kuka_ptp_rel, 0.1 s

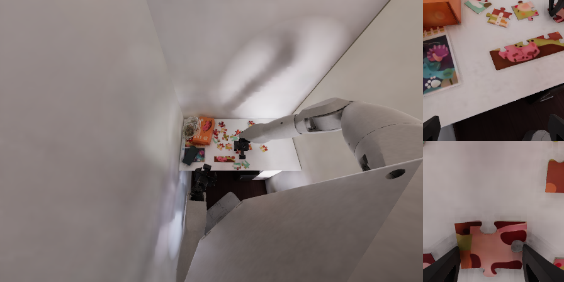R joints -32 -55 90 73 42 11 35, 365 -405 12, -1 -1 -100, 64 77 -1, 52. L joints -12 13 -37 -89 -11 20 21, 359 -101 122, 40 -65 -65, -85 -53 0, 89. Torso joints -36. Base. Head -38 65. Camera 183 7 983, 35 -27 -90, -62 -79 0

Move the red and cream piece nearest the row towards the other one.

R: PTP_REL {A1 0.01, A2 0.05, A3 0.02, A4 -0.08, A5 -0.06, A6 0.06, A7 -0.02}
R: GRIP(66.5)
L: GRIP(89.3)
